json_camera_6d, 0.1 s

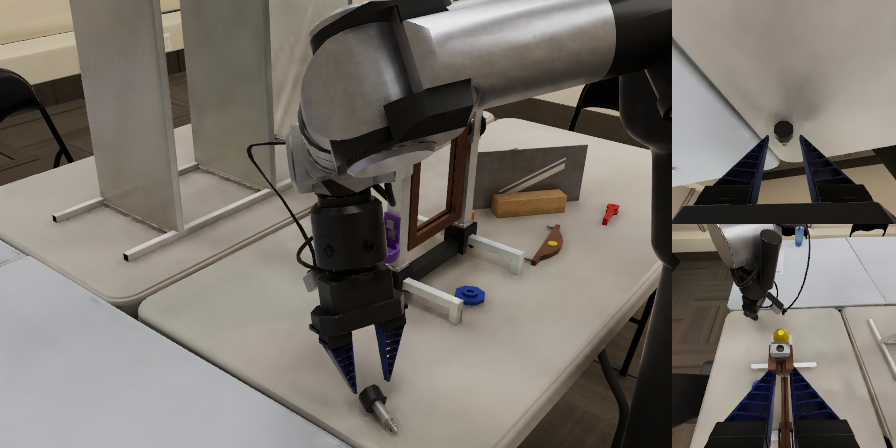R 116 -133 1092, -49 85 -19, -76 -30 58, 20. L 42 196 940, 12 96 26, 87 -22 44, 47. Camera 640, 0 -89 -45
{"right": {"position": [0.116, -0.133, 1.092], "rotation": [-0.434, -0.430, -0.792, -0.757, -0.302, 0.579], "gripper": 0.020}, "left": {"position": [0.042, 0.196, 0.940], "rotation": [-0.476, -0.175, 0.862, 0.872, -0.222, 0.436], "gripper": 0.047}}

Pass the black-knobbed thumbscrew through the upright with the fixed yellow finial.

{"right": {"position": [0.116, -0.133, 1.092], "rotation": [-0.434, -0.431, -0.791, -0.757, -0.302, 0.579], "gripper": 0.000}, "left": {"position": [0.044, 0.208, 0.941], "rotation": [-0.480, -0.172, 0.860, 0.869, -0.224, 0.440], "gripper": 0.047}}
